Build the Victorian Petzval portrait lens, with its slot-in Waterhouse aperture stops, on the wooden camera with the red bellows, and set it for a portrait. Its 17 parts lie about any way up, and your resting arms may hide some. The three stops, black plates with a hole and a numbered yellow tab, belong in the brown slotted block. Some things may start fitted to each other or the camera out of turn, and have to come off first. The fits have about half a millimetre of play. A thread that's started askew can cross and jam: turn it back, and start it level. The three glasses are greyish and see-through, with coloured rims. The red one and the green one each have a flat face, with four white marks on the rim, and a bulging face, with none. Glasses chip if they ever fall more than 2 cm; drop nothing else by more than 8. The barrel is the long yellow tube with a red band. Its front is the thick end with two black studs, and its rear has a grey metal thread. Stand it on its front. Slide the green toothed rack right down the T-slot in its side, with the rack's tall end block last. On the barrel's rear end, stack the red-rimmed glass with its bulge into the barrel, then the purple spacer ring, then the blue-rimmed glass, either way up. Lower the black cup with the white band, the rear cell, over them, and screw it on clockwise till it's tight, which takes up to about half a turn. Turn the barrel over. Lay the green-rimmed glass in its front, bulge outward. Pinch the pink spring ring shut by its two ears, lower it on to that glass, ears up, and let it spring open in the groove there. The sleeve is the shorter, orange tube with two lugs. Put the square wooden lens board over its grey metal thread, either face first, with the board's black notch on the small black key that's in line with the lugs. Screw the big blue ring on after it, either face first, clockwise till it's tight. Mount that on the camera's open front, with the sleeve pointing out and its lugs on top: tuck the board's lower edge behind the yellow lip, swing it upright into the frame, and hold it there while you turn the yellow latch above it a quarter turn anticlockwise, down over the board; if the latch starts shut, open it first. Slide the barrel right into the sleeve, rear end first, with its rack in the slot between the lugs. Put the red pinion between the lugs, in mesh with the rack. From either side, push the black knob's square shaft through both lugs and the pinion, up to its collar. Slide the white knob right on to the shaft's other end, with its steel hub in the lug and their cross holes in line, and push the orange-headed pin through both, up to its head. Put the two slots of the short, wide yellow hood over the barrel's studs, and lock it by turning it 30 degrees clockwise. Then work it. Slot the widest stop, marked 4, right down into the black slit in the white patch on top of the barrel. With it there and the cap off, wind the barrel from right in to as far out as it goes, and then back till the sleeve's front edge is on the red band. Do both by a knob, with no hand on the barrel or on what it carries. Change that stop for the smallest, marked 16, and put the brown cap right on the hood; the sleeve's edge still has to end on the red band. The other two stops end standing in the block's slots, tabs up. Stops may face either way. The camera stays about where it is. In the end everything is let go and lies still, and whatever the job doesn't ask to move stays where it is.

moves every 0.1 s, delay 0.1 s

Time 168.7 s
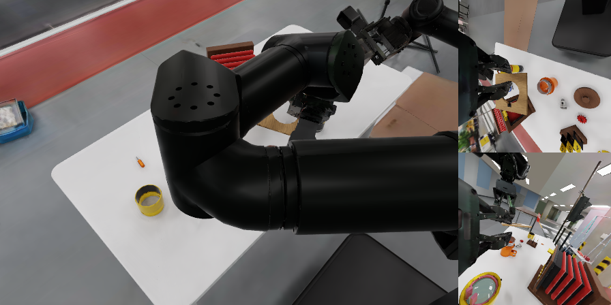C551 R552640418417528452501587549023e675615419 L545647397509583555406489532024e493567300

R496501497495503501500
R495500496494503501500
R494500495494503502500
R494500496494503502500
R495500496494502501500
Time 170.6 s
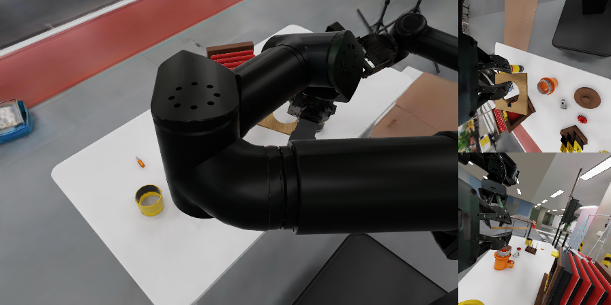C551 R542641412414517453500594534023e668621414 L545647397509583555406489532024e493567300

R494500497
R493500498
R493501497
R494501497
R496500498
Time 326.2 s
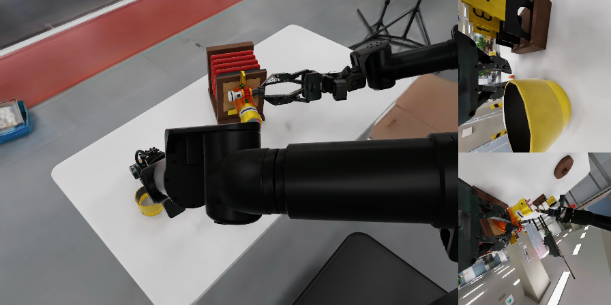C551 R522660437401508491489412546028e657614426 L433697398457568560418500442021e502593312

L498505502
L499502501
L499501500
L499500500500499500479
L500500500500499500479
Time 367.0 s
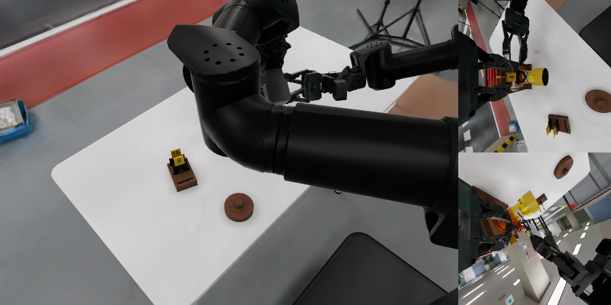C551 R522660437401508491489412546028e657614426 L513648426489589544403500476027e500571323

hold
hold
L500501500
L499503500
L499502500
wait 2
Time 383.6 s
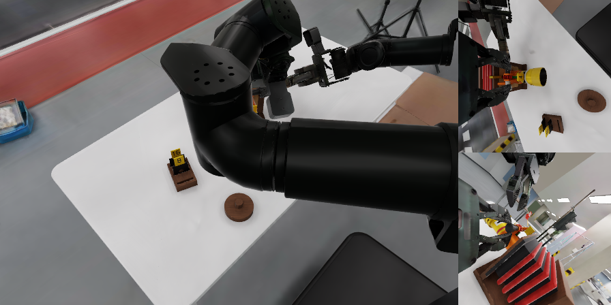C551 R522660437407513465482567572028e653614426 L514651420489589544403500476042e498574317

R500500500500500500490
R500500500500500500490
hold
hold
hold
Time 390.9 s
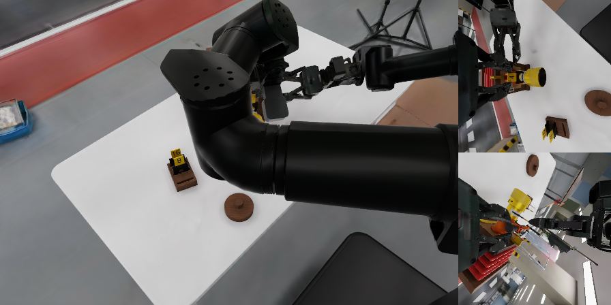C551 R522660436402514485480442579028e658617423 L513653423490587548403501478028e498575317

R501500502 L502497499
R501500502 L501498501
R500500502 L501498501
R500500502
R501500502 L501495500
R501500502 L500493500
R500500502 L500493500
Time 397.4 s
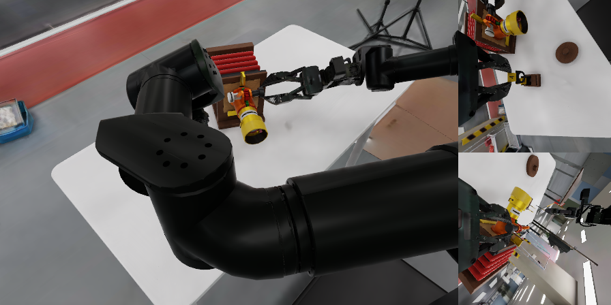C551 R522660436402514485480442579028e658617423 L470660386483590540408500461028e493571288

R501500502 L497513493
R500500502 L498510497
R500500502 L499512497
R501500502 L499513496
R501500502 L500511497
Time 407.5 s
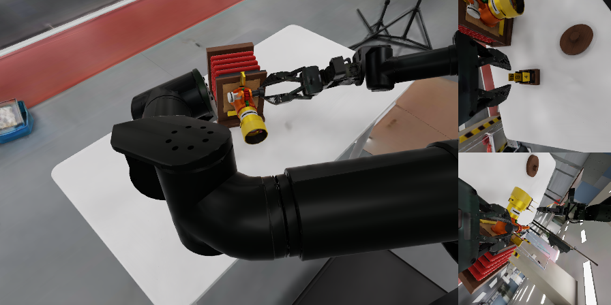C551 R522660436402514485480442579028e658617423 L463674390481589541409500458043e494576295

R500500502 L498503507
R500500502 L497503506501500500500
R501500502 L497503506
R501500502 L498504505501500500500
R500500502 L499503504
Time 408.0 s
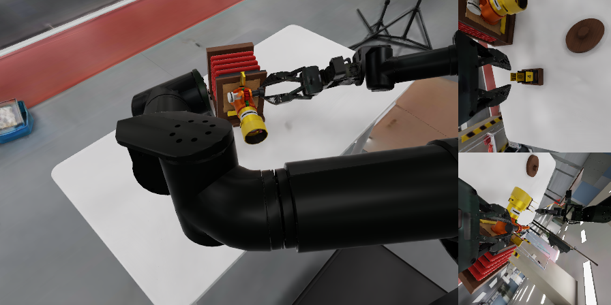C551 R522660436402514485480442579028e658617423 L462676393481588542409500459043e494577297

R500500502 L500502501
R501500502
R501500502
R500500502
R500500502
R501500502
R501500502
R500500502
R500500502
R501500502
R501500502
R500500502
R500500502
R501500502
R501500502
R500500502
R500500502
R501500502
R501500502
R500500502
R500500502
R501500502
R501500502
R500500502
R500500502
R501500502 L499505502
R501500502 L498509504
R500500502 L499510504
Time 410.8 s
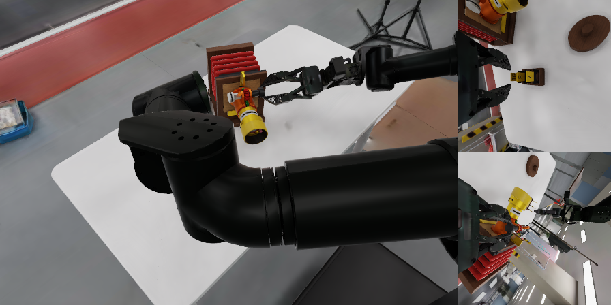C551 R522660436402514485480442579028e658617423 L461677395481588543409500459043e495578299

R500500502 L499505502
R501500502 L499504502
R501500502 L498505502499500500500
R500500502 L499507503
R500500502 L499507503
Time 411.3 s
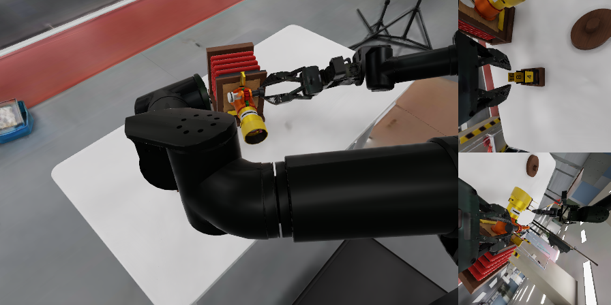C551 R522660436402514485480442579028e658617423 L460680396481588543409500459043e495579302

R501500502 L499505502
R501500502 L499502500
R500500502
R500500502 L500500500499500500460
R501500502 L500500500499500500460
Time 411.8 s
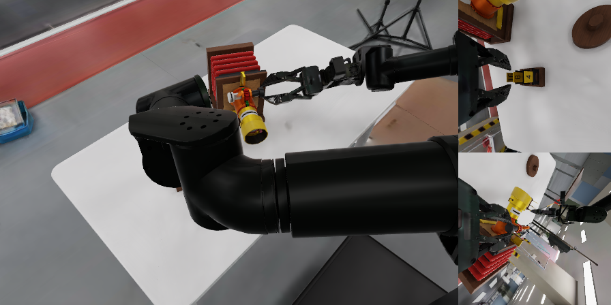C551 R522660436402514485480442579028e658617423 L460682397481589542409500459039e496580304

R501500502 L500500500500500500467
R500500502 L500499500500500500474
R500500502 L500499500500500500474
R501500502 L500499500500500500474
R501500502
R500500502
R500500502
R501500502
R501500502
R500500502
R500500502
R501500502
R501500502
R500500502
R500500502
R501500502
R501500502
R500500502
R500500502
R501500502
R501500502
R500500502
R500500502
R501500502
R501500502
R500500502
R500500502
R501500502
R501500502
R500500502 L500493500
R500500502 L500485500
R501500502 L499480501
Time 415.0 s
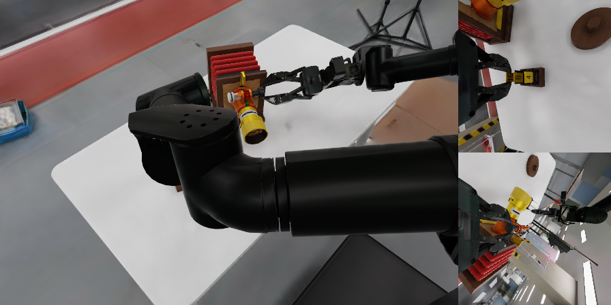C551 R522660436402514485480442579028e658617423 L461681397481589541409500459028e495579304

R501500502 L499479502
R500500502 L509472505501502500490
R500500502 L518465508501503500490
R501500502 L529459514502504500490
R501500502 L535457516502505500490
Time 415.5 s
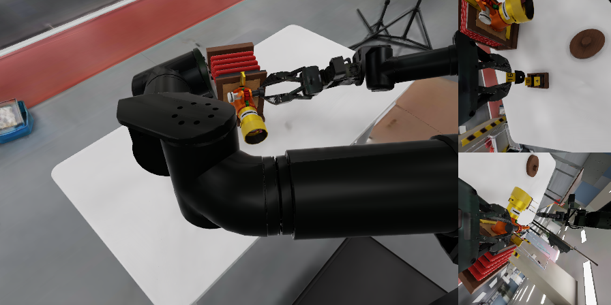C551 R522660436402514485480442579028e658617423 L466667398482589542408500461028e494573301

R500500502 L538456517502506500490
R500500502 L537456516502506501490e499478502
R501500502 L539459518502506501490e500478505
R501500502 L540463518501506502490
R500500502 L539478518501505501490
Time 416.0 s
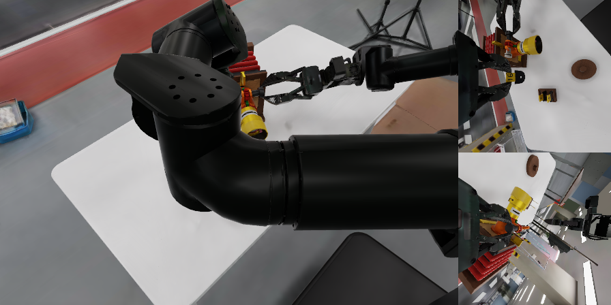C551 R522660436402514485480442579028e658617423 L485647406486588545405501469028e493565301

R500500502 L536489518502504500490
R501500502 L534496516501503500490
R501500502 L523498510
R500500502 L521501511500502500490
R500500502 L522504512
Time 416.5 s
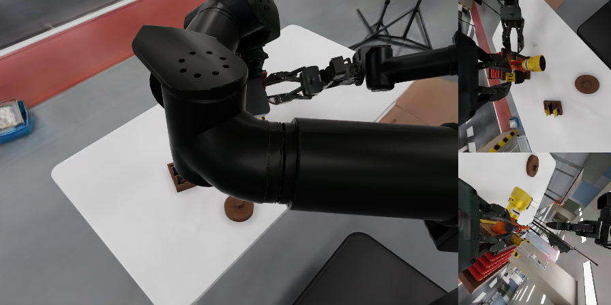C551 R522660436402514485480442579028e658617423 L501642413488588547403500474028e494563307

R501500502 L525505512501502500490
R501500502 L520504509
R500500502 L513503506e502497509
R500500502 L511504506e502497509
R501500502 L507505506
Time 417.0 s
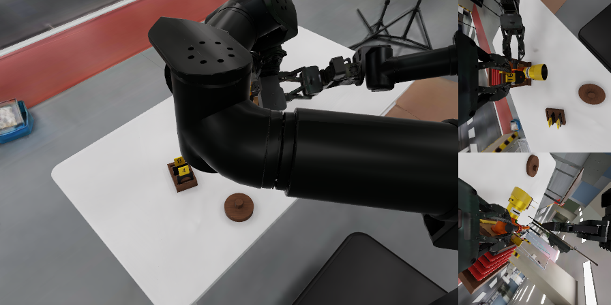C551 R522660436402514485480442579028e658617423 L509643418488587548403500476028e496564312

R501500502 L507506505
R500500502 L505506504499501499490
R500500502 L505506504
R501500502 L504505504
R501500502 L505506504
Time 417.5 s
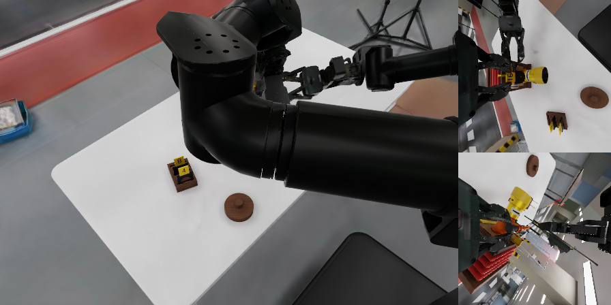C551 R522660436402514485480442579028e658617423 L512645420489587547403501477028e497564315

R500500502 L503505503
R500500502 L501503501
R501500502
R501500502
R500500502
R500500502
R501500502
R501500502
R500500502
R500500502
R501500502
R501500502
R500500502
R500500502
R501500502
R501500502
R500500502
R500500502
R501500502
R501500502
R500500502
R500500502
R501500502
R501500502
R500500502
R500500502
R501500502 L500502501500499501490
R501500502 L500505501
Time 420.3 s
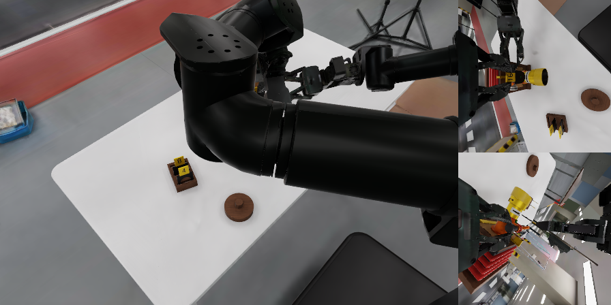C551 R522660436402514485480442579028e658617423 L513646421489587547403500477028e497565317

R500500502 L502507501
R500500502 L501507501
R501500502 L501504501
R501500502
R500500502
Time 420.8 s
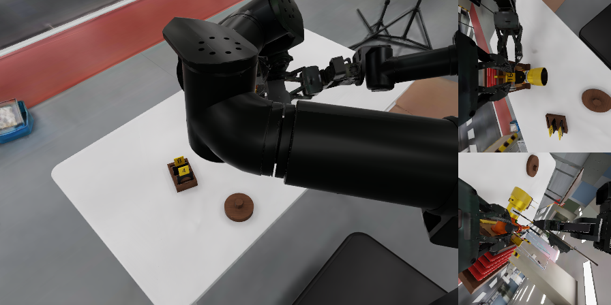C551 R522660436402514485480442579028e658617423 L513649422488587547403500476028e497566317

R500500502
R501500502
R501500502
R500500502
R500500502
R501500502
R501500502
R500500502
R500500502
R501500502
R501500502
R500500502
R500500502
R501500502
R501500502
R500500502
R500500502
R501500502
R501500502
R500500502
R500500502
R501500502
R501500502 L500503500
R500500502 L500506500
R500500502 L500506499
R501500502 L500507499
R501500502 L499507500
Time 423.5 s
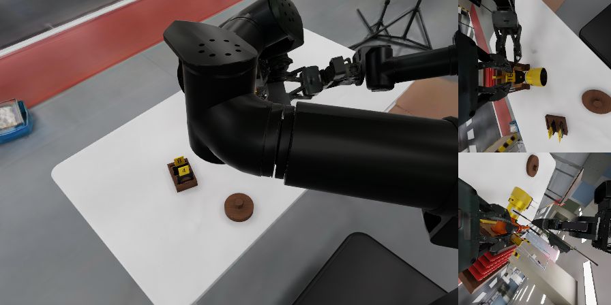C551 R522660436402514485480442579028e658617423 L514651422488587547403500476028e497567318

R500500502 L500506500
R500500502 L500506500
R501500502 L500508499
R501500502 L500507499
R500500502 L500506499
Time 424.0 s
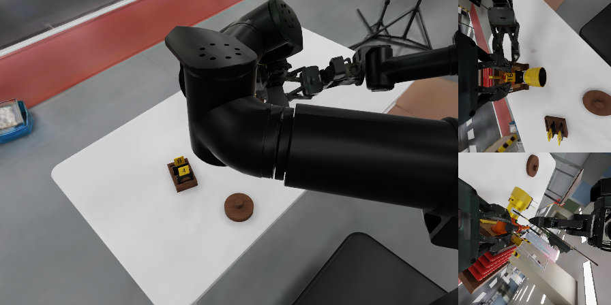C551 R522660436402514485480442579028e658617423 L513654422488587547403500476028e498569318

R500500502 L500507499
R501500502 L499506499
R501500502 L500507499
R500500502 L500508500
R500500502 L500507499
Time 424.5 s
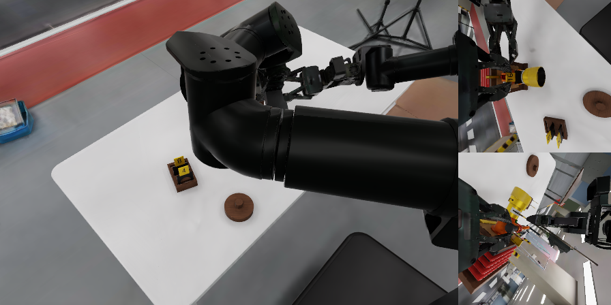C551 R522660436402514485480442579028e658617423 L513656422488587547403500476028e498570318

R501500502 L500506499
R501500502 L500507499
R500500502 L500506499
R500500502 L500507499
R501500502 L500508500
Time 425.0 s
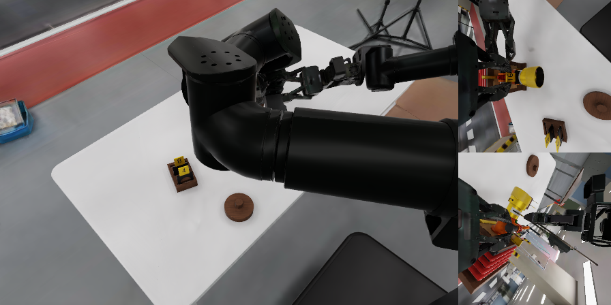C551 R522660436402514485480442579028e658617423 L513659422488587547403500476028e498571319

R501500502 L500507499
R500500502 L500506499
R500500502 L500507499
R501500502 L500507499
R501500502 L500504499
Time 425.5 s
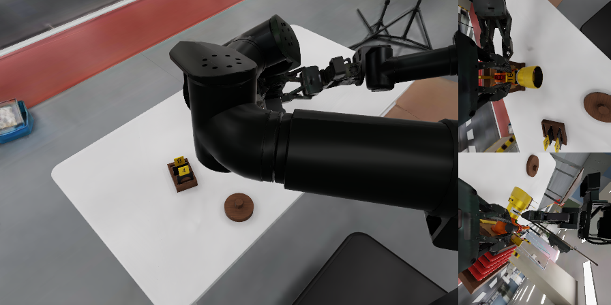C551 R522660436402514485480442579028e658617423 L513662422488587547403500476028e498573319

R500500502 L500500500
R500500502
R501500502
R501500503
R500500502 L500500500500500500514
R500500502 L500500500500500500514
R501500502 L500500500500500500512
R501500502 L500500500500500500506
R500500502 L500501499
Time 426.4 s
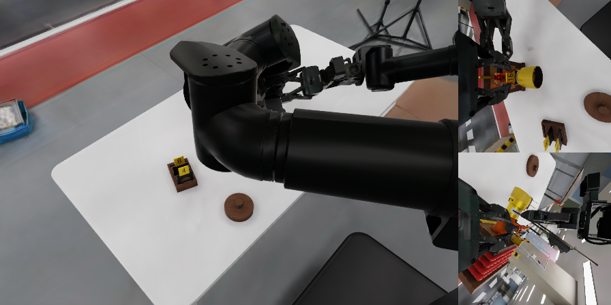C551 R522660436402514485480442579028e658617423 L513662422488587547403500476039e498573319

R500500502 L500501499
R500500502 L500500500
R501500502
R501500502
R500500502
R500500502
R500500502
R501500502
R501500502
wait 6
R500500501494500498490 L501489494
R500500500488500497490 L502478489
R500500499487500497490 L500476481498497499500
R500500499487500497490 L498481473495494497500
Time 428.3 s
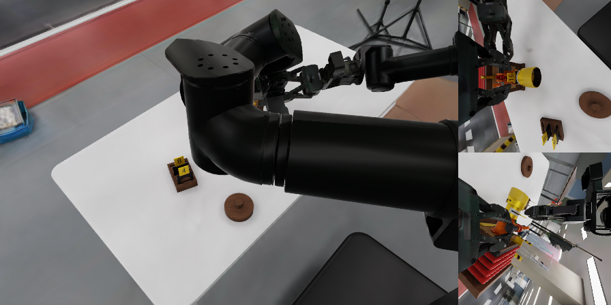C551 R522660436402515484479453586028e658617423 L514657419489588546403501475040e497571316

R500500499493500498490 L495498470492492495500
L492511471491491494500
L493512479493494496500
L492515477492493496500
L493518472490491494500
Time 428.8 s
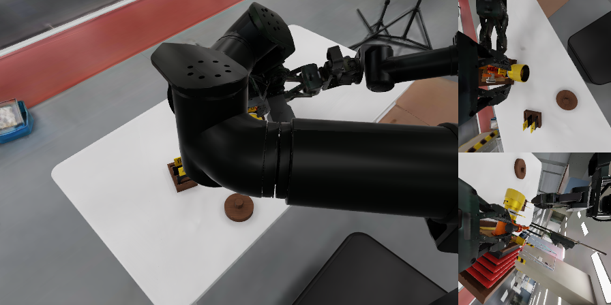C551 R522660436403516483478461589028e658617423 L513658405492594533407505463040e495569311

L492515477492493496500
L493515477492493496500e499498497
L493518472490491495500
L491514478492493497500
L492514477493493496500
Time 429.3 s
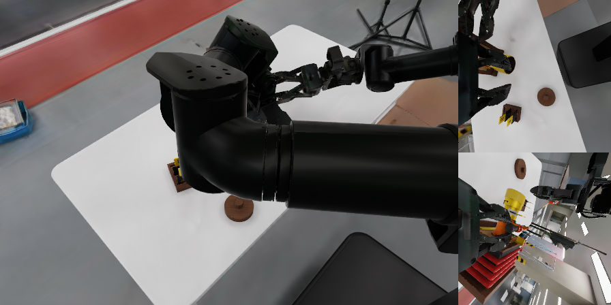C551 R522660436403516483478461589028e658617423 L510666393498599517414507449040e495570309

L493517471490491494500
L492516476492492496500
L493515477492492496500
L494517471490491494500
L492515477492493496500
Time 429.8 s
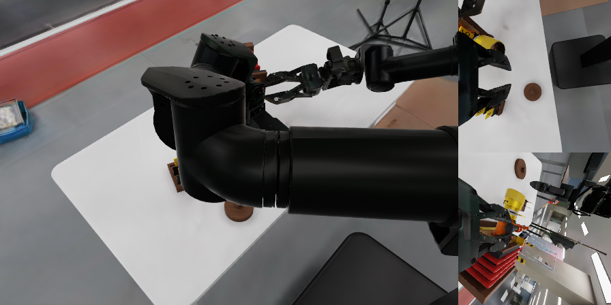C551 R522660436403516483478461589028e658617423 L508672382505600505422507438040e495572308

L493514479493494497500
L495514478492493496500
L495514478492493496500
L496510484495496498500
L497508488496497498500
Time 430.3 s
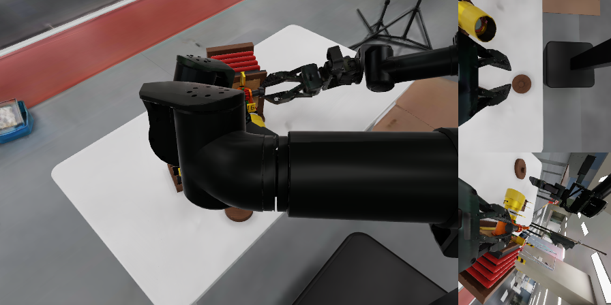C551 R522660436403516483478461589028e658617423 L505679371514599492431504428040e495575308

L498507489496497498500
L497507489496497499500
L499505491497498498500
L498505492498498498500
L498505493498498499500
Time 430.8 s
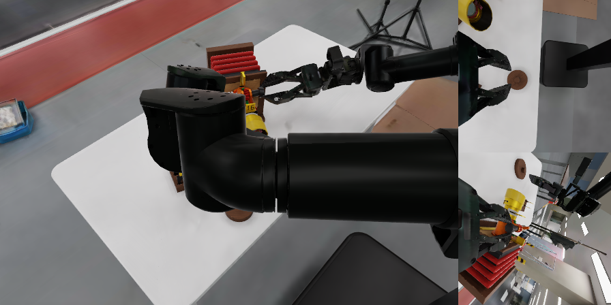C551 R522660436403516483478461589028e658617423 L504682366518598487435502424040e496577308

L499505493497498499500
L499504493497498499500
L499503495
L500502497
hold
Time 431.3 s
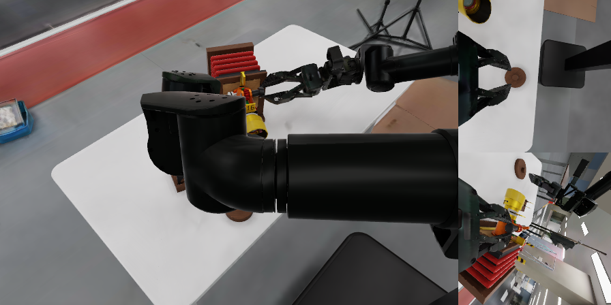C551 R522660436403516483478461589028e658617423 L504684363520597485437500422040e496578308

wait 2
L502509498
L503515497
L504514497
L503512497
L502511498
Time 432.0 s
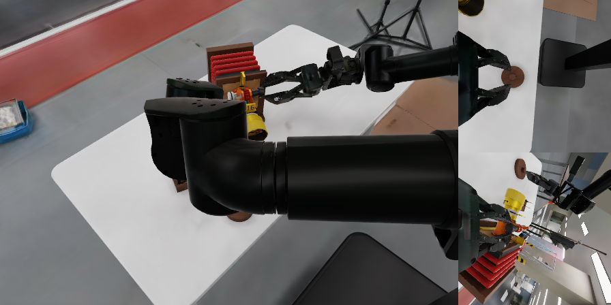C551 R522660436403516483478461589028e658617423 L505688362520597484437500422040e497580309

L502510498
L502508499500499500500
L501505500
L501505500
L501506500
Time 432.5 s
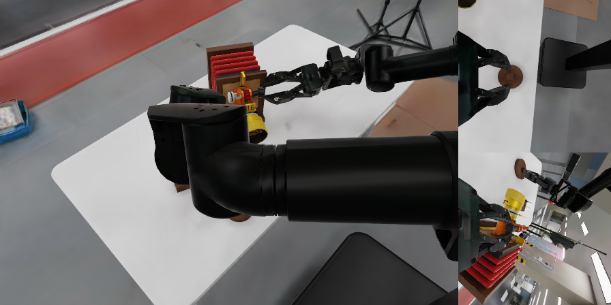C551 R522660436403516483478461589028e658617423 L505692361520597484438500422040e497582309

L502508499
L501505499
L501502500
hold
L500500501501500500460
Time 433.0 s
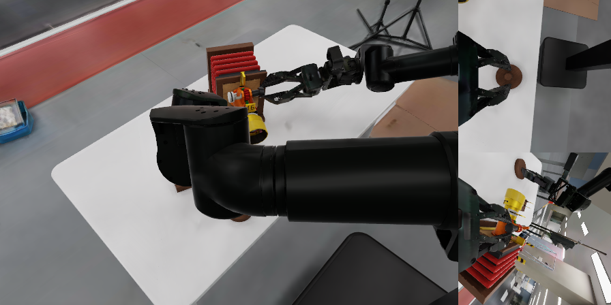C551 R522660436403516483478461589028e658617423 L506695361520597484438500422040e497583309

L500500501501500500460
L500500500500500500471
L500500501500500500482
L500500501500500500482
L500500501500500500482
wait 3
